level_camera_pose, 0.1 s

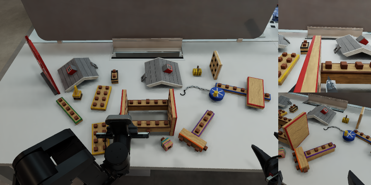R 306 486 234, -42 31 85, 90 1 44, 74. L -73 601 397, 3 -1 100, 100 -3 -3, 26. Camera 701, -3 77 64, 100 3 0
R576622308458531585590501544074 L482650349503499600600497497026

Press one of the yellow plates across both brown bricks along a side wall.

R576622308458531585590501544075 L480648341501500600600500499027
